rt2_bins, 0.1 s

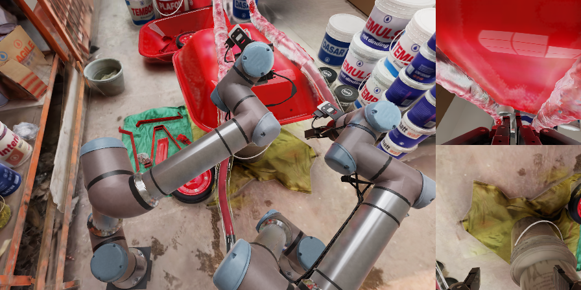R 375 -413 609, 47 3 -88, -3 100 2, 87. L 616 -170 806, 87 -13 -48, -1 96 -29, 8. Camera -102 -20 1275, 56 -2 -83, -3 -100 0

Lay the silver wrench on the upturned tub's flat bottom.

0 128 128 128 128 128 128 2 132 116 117 137 129 125 255
